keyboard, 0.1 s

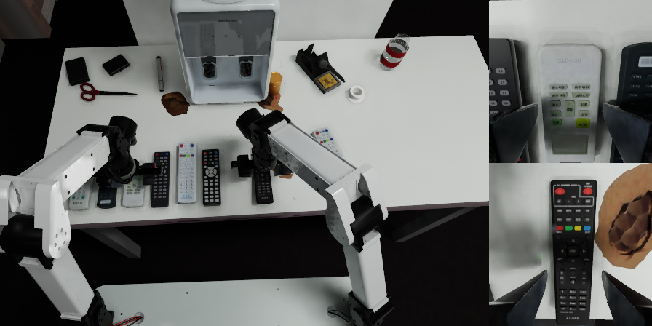R 73 861 359, 2 100 -1, 100 -2 7, 62. L -277 874 332, -1 100 -2, -100 -1 -5, 66. Camera 893, 2 91 41, 100 -3 0

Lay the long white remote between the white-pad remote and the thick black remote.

R> d18 r8 w7 q2 z11 L> a3 r17 s2 z22
